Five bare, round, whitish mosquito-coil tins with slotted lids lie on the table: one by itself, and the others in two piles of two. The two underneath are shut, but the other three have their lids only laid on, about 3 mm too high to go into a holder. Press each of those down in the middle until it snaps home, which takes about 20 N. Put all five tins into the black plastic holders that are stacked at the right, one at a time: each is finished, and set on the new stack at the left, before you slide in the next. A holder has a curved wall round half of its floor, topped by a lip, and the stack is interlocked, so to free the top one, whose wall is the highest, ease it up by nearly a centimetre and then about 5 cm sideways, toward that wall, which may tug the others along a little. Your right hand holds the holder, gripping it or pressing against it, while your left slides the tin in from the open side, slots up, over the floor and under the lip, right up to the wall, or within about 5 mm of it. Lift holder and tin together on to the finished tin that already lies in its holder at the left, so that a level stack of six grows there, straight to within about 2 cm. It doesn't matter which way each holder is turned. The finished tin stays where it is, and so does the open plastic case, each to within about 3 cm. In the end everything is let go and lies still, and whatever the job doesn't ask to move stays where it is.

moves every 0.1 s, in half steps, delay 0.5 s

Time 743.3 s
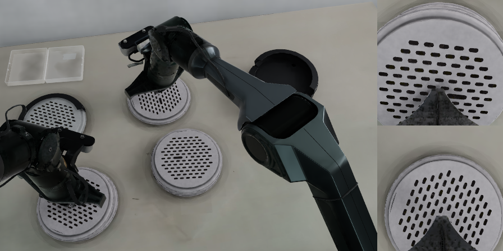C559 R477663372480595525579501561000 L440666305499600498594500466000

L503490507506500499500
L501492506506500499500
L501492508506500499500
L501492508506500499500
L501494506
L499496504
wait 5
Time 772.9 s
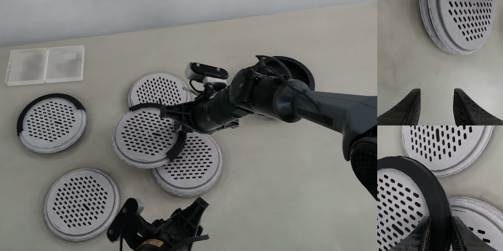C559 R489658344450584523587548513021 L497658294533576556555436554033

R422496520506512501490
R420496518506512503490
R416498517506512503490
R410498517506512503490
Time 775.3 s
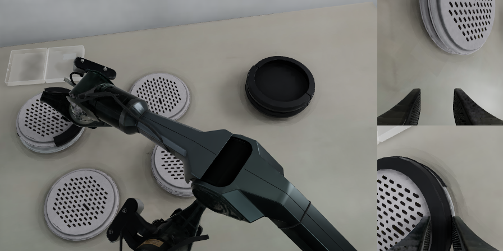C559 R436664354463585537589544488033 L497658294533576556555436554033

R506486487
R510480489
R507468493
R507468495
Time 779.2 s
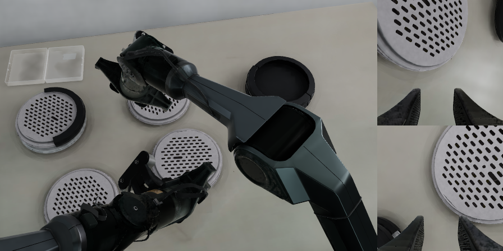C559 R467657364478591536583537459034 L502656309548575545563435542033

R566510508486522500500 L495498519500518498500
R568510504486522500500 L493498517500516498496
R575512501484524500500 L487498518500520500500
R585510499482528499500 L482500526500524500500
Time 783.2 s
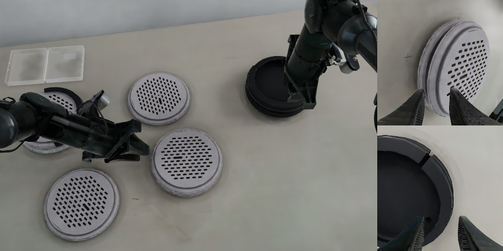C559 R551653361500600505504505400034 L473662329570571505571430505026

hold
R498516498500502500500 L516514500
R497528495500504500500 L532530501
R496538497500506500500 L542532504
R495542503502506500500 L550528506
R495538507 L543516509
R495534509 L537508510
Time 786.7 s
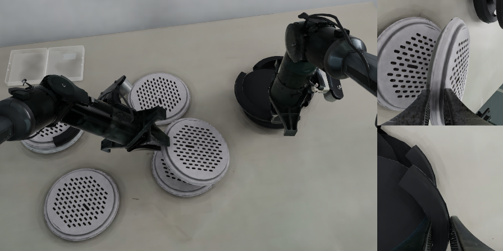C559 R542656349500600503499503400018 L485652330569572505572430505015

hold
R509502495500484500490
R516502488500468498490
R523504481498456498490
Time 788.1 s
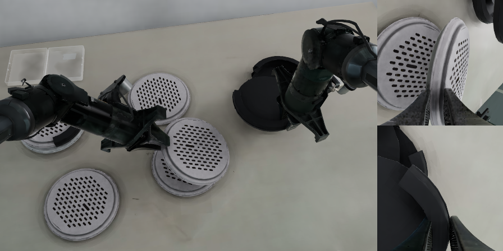C559 R549655343500600503548503412018 L485651330570572505571430505015

R525506480500452502490
R525506480498452502490
R525506480500452502490
R524508477498452500490
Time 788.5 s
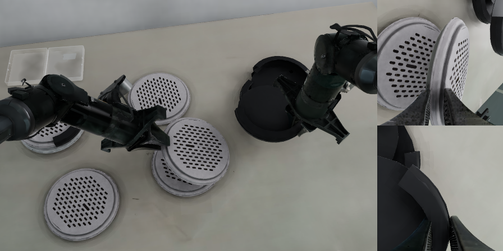C559 R553655340500600502568502427018 L485651330570572505571430505015

R524508475498452500490
R524506477500452500490
R526506476500452502490
R526508478500452500490
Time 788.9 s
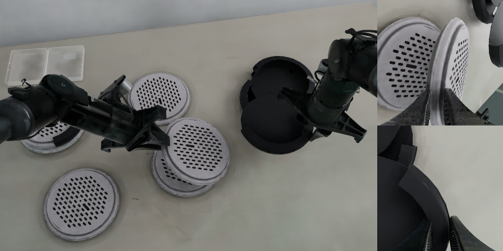C559 R557655337499600502585502448018 L485651330570572505571430505015

R526510478500452500490
R526514478500452500490
R526516478498452500490
R526522478498450500490
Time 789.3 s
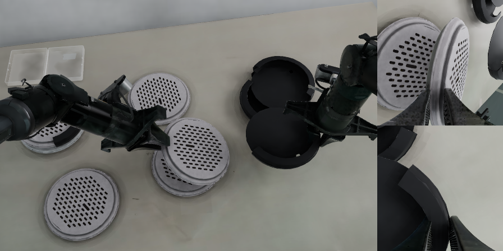C559 R561655334499600501596502473018 L485651330570572505571430505015

R526526478500450500490
R528530478500450500490
R527534480500452500490
R527534480500452500490
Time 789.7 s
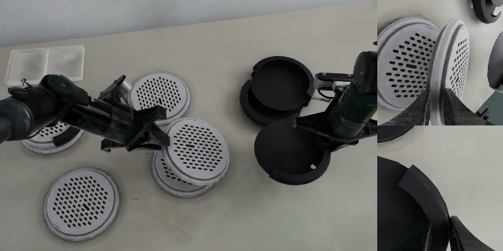C559 R565656330498600500600502500018 L485651330570572505571430505015

R528536478500452500490
R528540476498450498490
R526540476498452498490
R519532481496466499490
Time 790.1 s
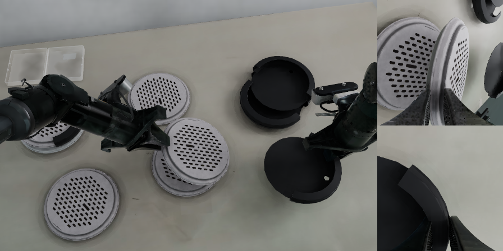C559 R569660327498600499596503527018 L485651330570572505571430505015

R515532484496476499490
R512532486496480499490
R511534483496482499490
R511532483496484499490
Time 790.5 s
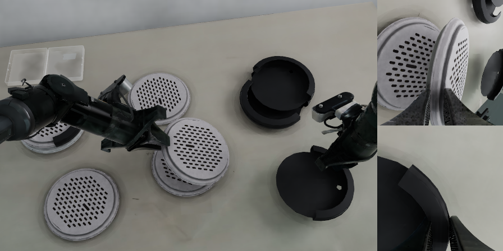C559 R573664324498600500585502552018 L485651330570572505571430505015

R508526487496490501490
R506526489496494501490
R504528488
R502530488
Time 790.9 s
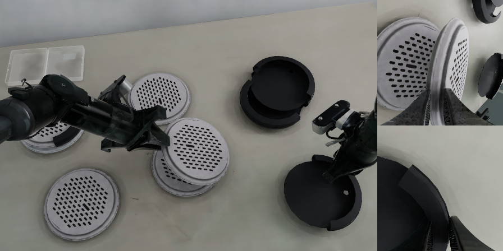C559 R575667323498600500577501563018 L485651330570572505571430505015

R502526488
R502520488
R502516488
R502514488496500501517
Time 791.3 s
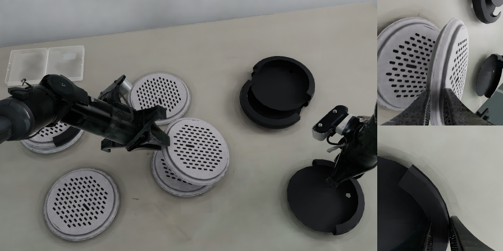C559 R575669323498600500575501566018 L485651330570572505571430505015

R502514488496500501517
R502510490496500501512
R499506494
R498504498
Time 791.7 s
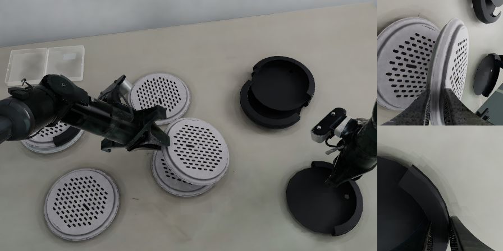C559 R575670323498600500575501566018 L485651330570572505571430505015

hold
hold
hold
hold
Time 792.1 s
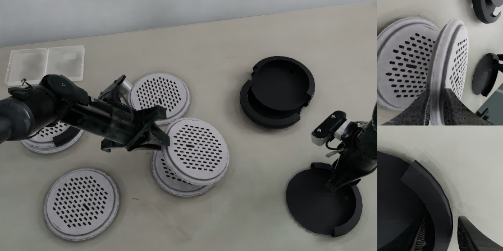C559 R576672322498600499575502566033 L485651330570572505571430505015

hold
R503498496500508512500 L517506480500500498490
R507496495500516526500 L535510459501500496490
R505494493501518533500 L550516441501500494490
R503492494501518533500 L552522435501500494490
R500490500501516531500 L550522439503498494490
R499492504501510520500 L530516462
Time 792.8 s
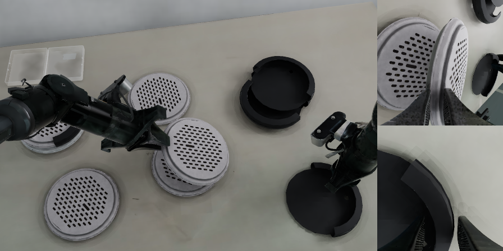C559 R576672321495600499576505565033 L486651328570571505571429505015

R499490504501510522500 L525512469
R502490502500512524500 L523512471502500498490
R502490502500512524500 L521514471
R499490504501510518500 L516514474502500498490
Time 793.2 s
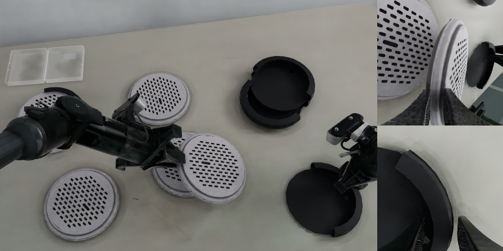C559 R577672320480598500581517557033 L495653318573568504568427506015

R500490502503510521500 L514512478
R500490502503510523500 L511510481
R502490502503510523500 L509510483
R499488504501510520500 L507510483502500500490
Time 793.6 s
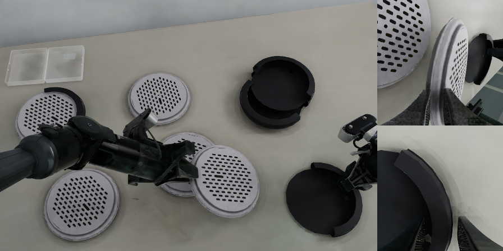C559 R578672319467595502582527551033 L500655313574567505566425506014

R499490506502508514500 L502510488
R499488504501510518500 L502510488
R501488504502512525500 L504510488
R502488502502514529500 L504510486
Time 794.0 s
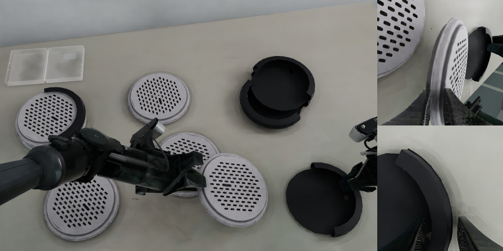C559 R578671318459591504581535546033 L503655310575566505566425506014

R499488504503508521500 L502508488
R499490506502504512500 L497508493
R499490508503500507500 L494506497
R499490508 L494508499
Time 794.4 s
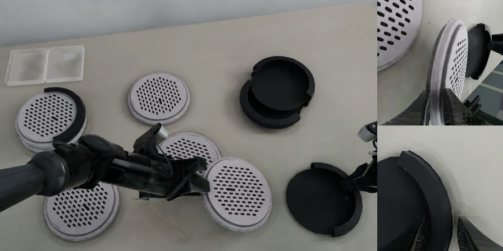C559 R579671318451587507581542541033 L504656308576565506565424506014

R499490508 L494508497
R497492506 L494508497
R499494506 L494506497
R499496504 L496504499
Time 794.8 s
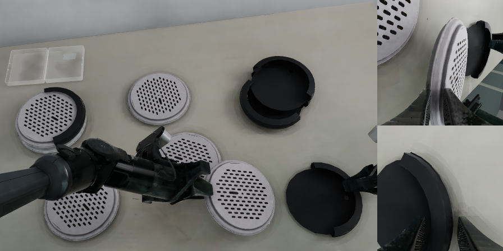C559 R579671318445583509579548538033 L505656307576565505565424506014

L498502500
hold
hold
hold
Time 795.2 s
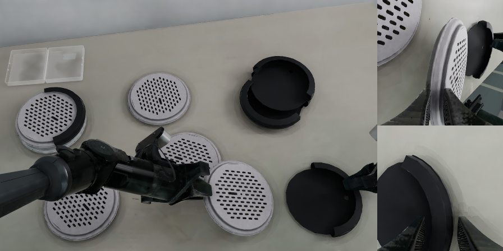C559 R579670318444582509578549539033 L505657307575566506566425505014

R498500500 L524502502500500498490
R496500499 L550504502
R496500499 L574504503498498498490
R494500499500498500500 L586510505
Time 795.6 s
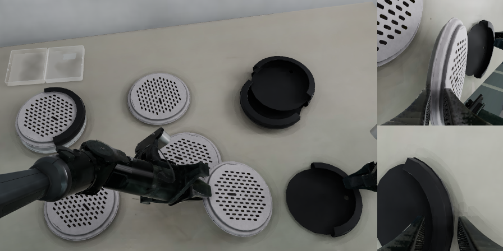C559 R579669319443582510578549539033 L504657307575566506566425505014

R494500499 L580514506496494499490
R492500499 L580514508496494499490
R492500499500496500500 L582514509
R492500499 L564512508
R492500499 L556516507
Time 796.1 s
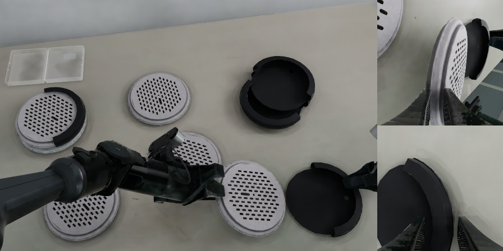C559 R579669319443582510578549539033 L514656307576565506565424503014

R492500497 L556522507
R492500497 L541538508500500502507
R492500497 L526550504
R494500497 L512558502500500502514
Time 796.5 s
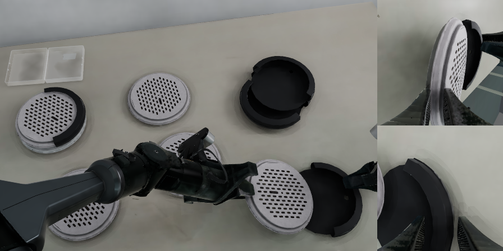C559 R579669319443582510578549539033 L528658308576564507564423506014

R494500497 L507564505
R494500497 L492552501499500504513
R496500497 L480530501500500502506
L488516500
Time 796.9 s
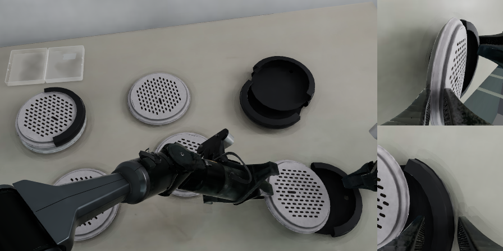C559 R578669319443582509577549540033 L534661308577564507564423506015

L502510500
L524502504
R500498500 L542502502
L550506504
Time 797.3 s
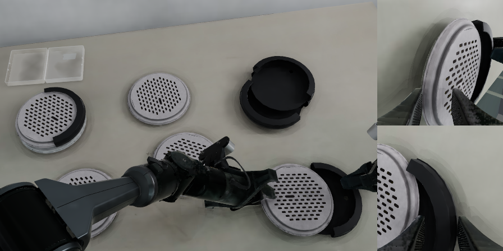C559 R577670318443582509577550540033 L534668308576565507564424506032

L551514498
L543518497
R500502500 L536520500
L526520502
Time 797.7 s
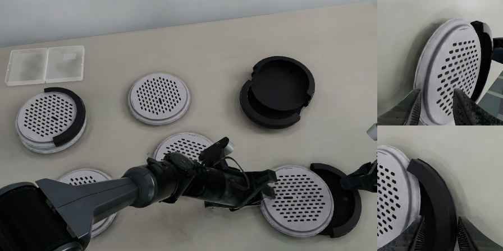C559 R577669318443582509577550540033 L537666309577563508563423505032

L522518503
R502506500 L512520502
R504512503 L504520503
R506516503 L494514501
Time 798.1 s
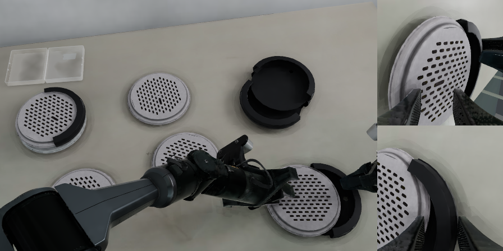C559 R577669318443582509577549540033 L546666309577563507563422506032

R508518503 L486510502
R506514501 L480502501
R506508503 L474494500
R506506503498502500466 L472480500
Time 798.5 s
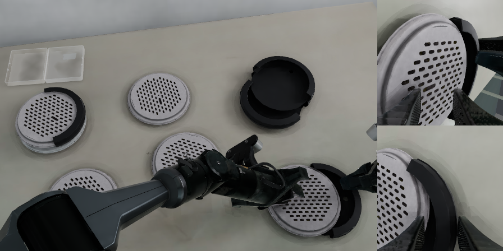C559 R577670319443582509577549540033 L548666309577563507563423506032

R504506503498502500466 L471468504
R504492503498502500478 L469462503
R504478503498502500479 L467466501
R504456503498502502479 L468464499
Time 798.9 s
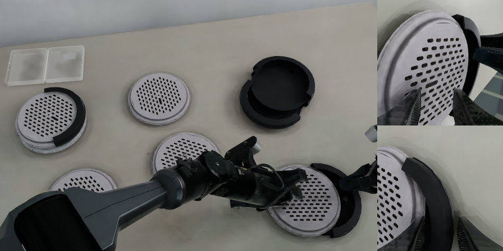C559 R577671318443582509577549541033 L546665307576564506564423507032

R502436500500500502479 L468462499
R498448498 L476476498
R499470496 L484492500
R501486496 L490506498
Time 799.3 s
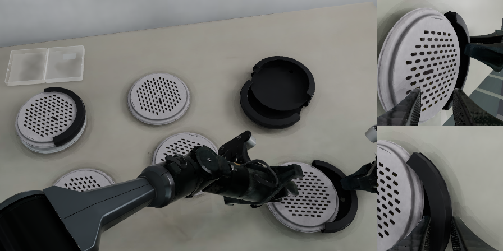C559 R578671319444582509578549540022 L543658308577564508564423505032

R501490496 L492510499
R501490496 L494510501
R501490496 L496506501
R500494498 L496504501
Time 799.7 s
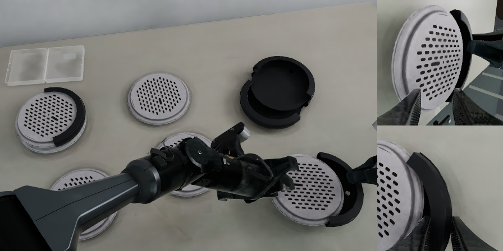C559 R578664319443582510578549540021 L540652308577564508563423506032

L498504502
hold
hold
hold
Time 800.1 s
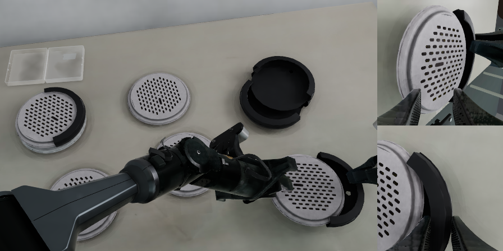C559 R578663319443582509577549540021 L539653308576564507564423506032

R498512500500508500490
R496526499500516500490
R494534499500520500490
R494536499500524500490
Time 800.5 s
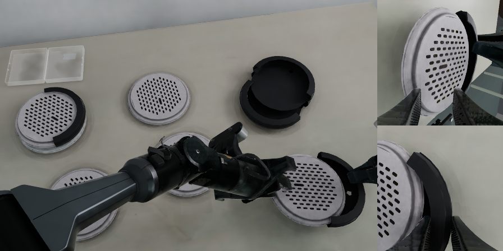C559 R578663319443582509577549540021 L539653308576565507564424506032

R494532499500520502490
R496530499500518502490
R496522497500510502490
R496516497500506502490
R496512497500504502514
R496512497498504502513
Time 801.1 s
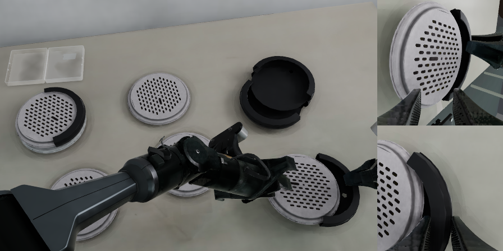C559 R577667319445582515581549532021 L539653308576565507564424506032

R497512495498504502510
R497512495
R498510498
R502506498
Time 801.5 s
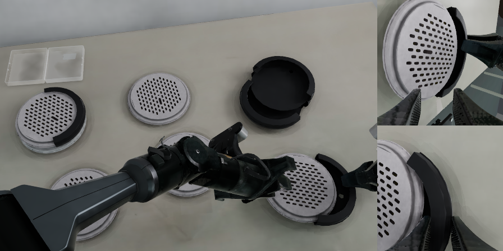C559 R577669319446582517582548529028 L539653308576565507564424506032

R507502497500508498500 L481524503
R511496492500514500500 L463546506
R509494493502512500500 L465544507
R501492494502512498500 L474552508
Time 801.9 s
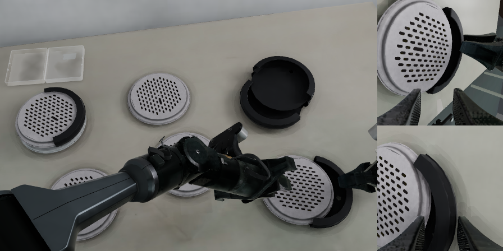C559 R576669319445582517582550528033 L539653308576565507564424506032

R493494493502512498500 L483562505
R493494495502510498500 L514554504
R494494499502506498500 L540542504
R496494501 L556516503
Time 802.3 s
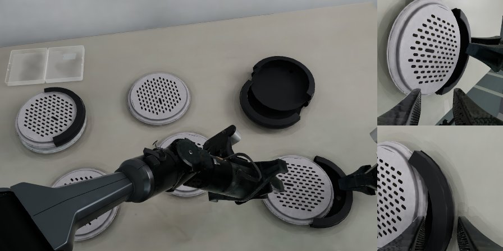C559 R577670317445581519583551522033 L534659309575565507565424506032

R496494501 L562498502
R494494501 L553494500
R492494501 L542496500
R496500501 L526498502
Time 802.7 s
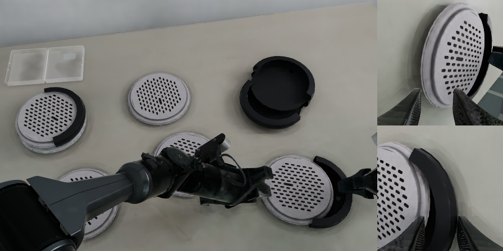C559 R576670316446581522584551518033 L533668310575565506565424506032

R500508502 L514498502
R502510502 L502494500
R502514500 L494488499
R502510500 L486480498
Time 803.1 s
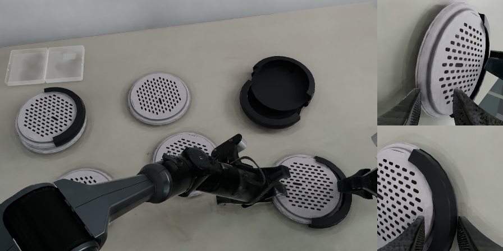C559 R576670316447582523585550517033 L542668311576565506564424507032

R500504500 L482468497
R500504500498498498467 L482454499
R500504500498498498467 L479444503506500499500
R504494499499498496479 L475442502
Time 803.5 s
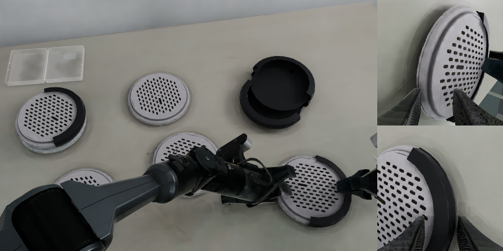C559 R576671316447582523585550518033 L543669310576565506565424507032

R505482497499498496480 L476440498
R504460499499498496481 L474440496
R502438500500498498481 L475440494
R497446504 L483458495
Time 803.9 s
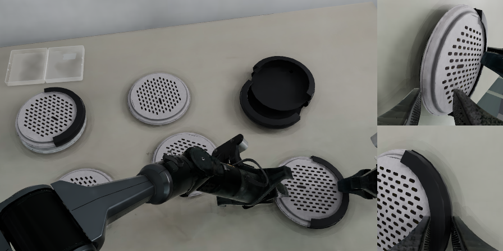C559 R575671317446581524584551518020 L540665310575566506565424506032

R493464503 L492474497
R496478501 L496484497
R496482501 L499488496
R497484504 L499488496
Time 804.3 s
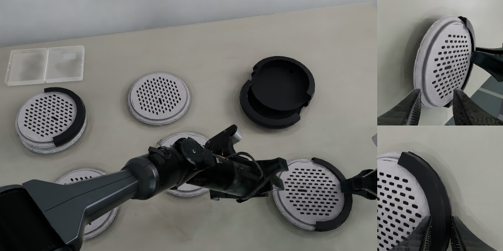C559 R577667316449582524586549517020 L536656310575566507565424506032

R497484504 L498486498
R497488504 L500488498
R498492502 L500492500
R498496500
